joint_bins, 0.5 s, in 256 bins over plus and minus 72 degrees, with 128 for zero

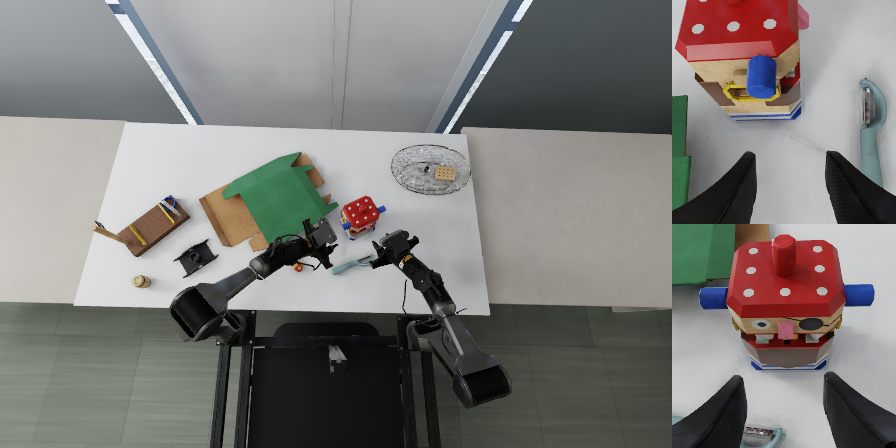R joints 19 62 -28 46 18 -52, 268 -164 173, 64 41 -65, 52 -85 -2, 46. L joints -46 89 -50 -36 15 47, 272 -2 144, 39 -55 -74, -87 -48 -9, 42. Camera 0 0 1108, 32 -2 -95, 3 -100 3

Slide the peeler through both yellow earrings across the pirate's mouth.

128 128 128 128 128 128 114 112 122 159 159 89 97 109
